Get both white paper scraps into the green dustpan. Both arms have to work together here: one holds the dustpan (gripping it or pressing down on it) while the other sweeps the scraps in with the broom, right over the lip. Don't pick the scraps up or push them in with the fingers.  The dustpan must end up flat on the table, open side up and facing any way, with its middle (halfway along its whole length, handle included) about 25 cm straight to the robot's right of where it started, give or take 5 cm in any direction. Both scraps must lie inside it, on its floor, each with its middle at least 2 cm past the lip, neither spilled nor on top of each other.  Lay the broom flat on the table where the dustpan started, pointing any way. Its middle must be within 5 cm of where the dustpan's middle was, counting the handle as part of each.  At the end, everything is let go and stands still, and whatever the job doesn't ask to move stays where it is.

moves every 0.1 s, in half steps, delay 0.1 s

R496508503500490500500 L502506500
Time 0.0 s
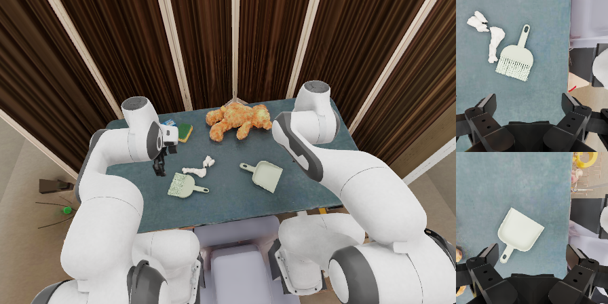C557 R554700377500600500508500400085e563615259 L430700365500600498509498400085e440615249

R489514505500480500500 L506512501500502502500
R478534513500458502500 L512528504501506504500
R471546520500440502500 L517538506501508504500
R464558526499428504493 L521554509501508506492
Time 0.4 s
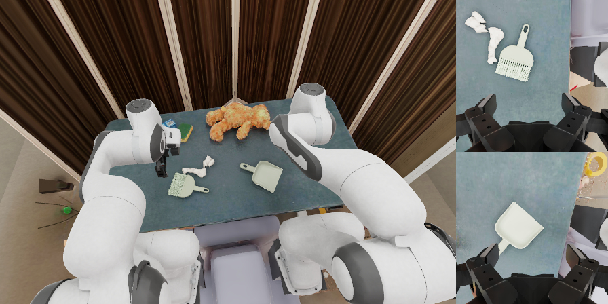C557 R550706379499600499538500407085e565613264 L432705366498600499505499400085e440615250

R462560525500422502493 L525560511501510508492
R460562525498420502492 L531570512503512510490
R460562525498420502500 L531572510501512508500
R460560527497420504494 L529574510501512508491
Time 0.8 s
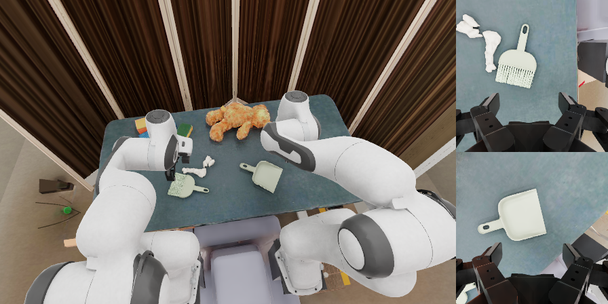C557 R542719383499600497584499446074e568609278 L437719367492600500497500400073e440612257

R462558527498420502500 L531574512501512510495
R462560525498420502493 L533574512503512510491
R460562527498420500500 L533574510501512508495
R462560527496420499494 L529572512501512508492
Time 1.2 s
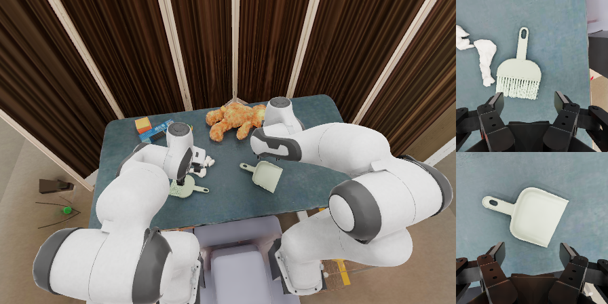C557 R533732388501600495600500505067e565607294 L444734369485599502487500401063e441609269

R462558527496420499500 L528572514503512510495
R460560527498420500493 L529570512503512510492
R460562527498422500500 L527570510503510508500
R460562525498424500495 L521560511501508506494
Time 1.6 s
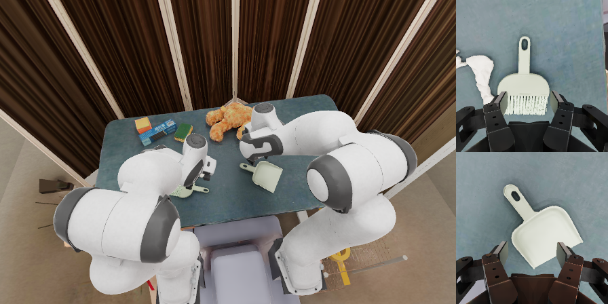C557 R525744392505600495579500562060e557609310 L450749370479598504479500402054e443607286

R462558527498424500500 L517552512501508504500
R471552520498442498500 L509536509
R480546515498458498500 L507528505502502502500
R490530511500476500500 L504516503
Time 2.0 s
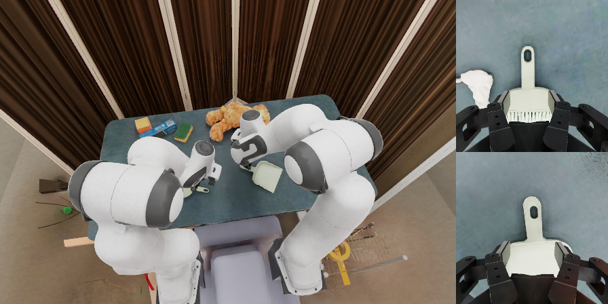C557 R519755396508600496543500590057e549612320 L452757372477597505475499403051e443608298

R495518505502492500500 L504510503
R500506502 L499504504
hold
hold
